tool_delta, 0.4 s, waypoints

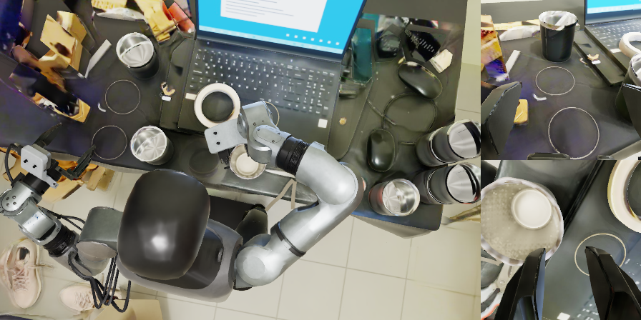R 20 885 146, -7 100 -3, -25 2 97, 29. L -343 872 142, 52 28 81, 85 -4 -53, 82. Camera 1007, 0 99 11, 100 0 0

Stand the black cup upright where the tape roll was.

R513495510500501499501 L500500500
